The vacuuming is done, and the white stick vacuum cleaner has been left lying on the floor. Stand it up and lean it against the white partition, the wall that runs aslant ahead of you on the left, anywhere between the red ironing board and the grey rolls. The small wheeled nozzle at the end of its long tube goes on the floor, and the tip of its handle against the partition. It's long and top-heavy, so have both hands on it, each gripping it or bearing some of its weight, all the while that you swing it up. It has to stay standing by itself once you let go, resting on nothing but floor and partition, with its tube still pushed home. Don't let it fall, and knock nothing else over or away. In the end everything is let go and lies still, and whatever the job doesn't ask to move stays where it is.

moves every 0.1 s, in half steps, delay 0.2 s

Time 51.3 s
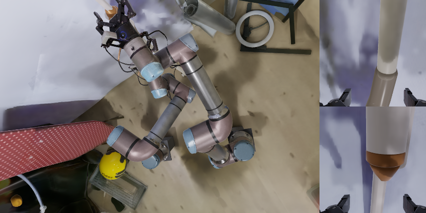C608 R393663325442488581419502442088 L397729314469477592405509470088

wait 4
R506504493 L503502488
R513506483 L506504479
R519506476 L508506471
R523500467 L509502465
R523500467 L510502463
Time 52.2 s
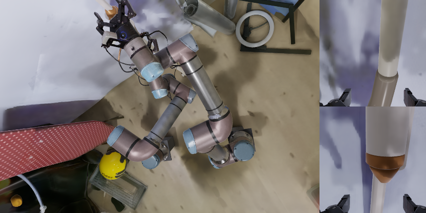C608 R393664324442488581419502442088 L398730313469477592405508470088

R523500469 L509502465
R520498472 L506502471
R519498476 L505502472
R516498478 L505502474
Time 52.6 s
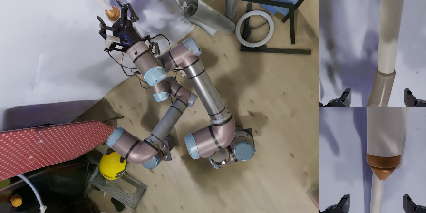C608 R396665321442488581419502442088 L400731309469477592405508470088

R516498479 L504500476
R514498479 L504500478
R513498481 L503500480
R513498483 L503500482
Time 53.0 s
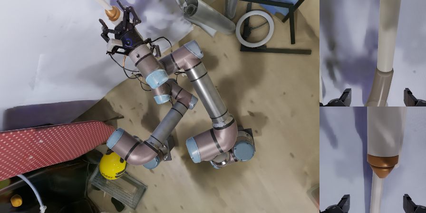C608 R397665318442488581419502442088 L400732306469477592405508470088

R512498485 L503500482
R511498484 L502498484
R510498486 L502498484
R510498486 L502498486
